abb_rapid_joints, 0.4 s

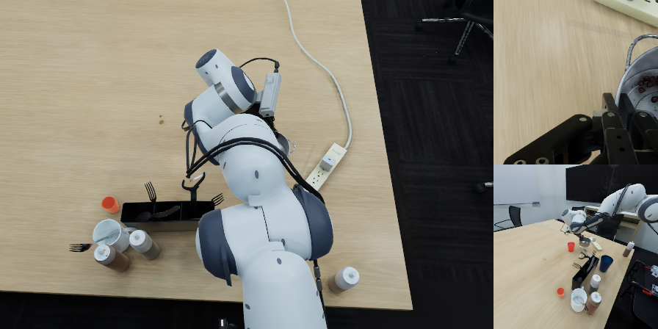R joints 11 65 -2 -53 -32 102 -58, 737 -6 95, -12 -56 -82, -98 21 0, 8. Camera 171 92 986, 46 -1 -89, 0 -100 1
MoveAbsJ [10.7,64.7,-1.6,-52.8,-31.8,102.2,-58.4], vmax, fine, tool0;
g_MoveTo 8.5;

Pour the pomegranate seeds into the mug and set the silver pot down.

MoveAbsJ [9.7,50.7,-0.5,-67.8,-30.9,108.4,-54.9], vmax, fine, tool0;
g_MoveTo 0.3;
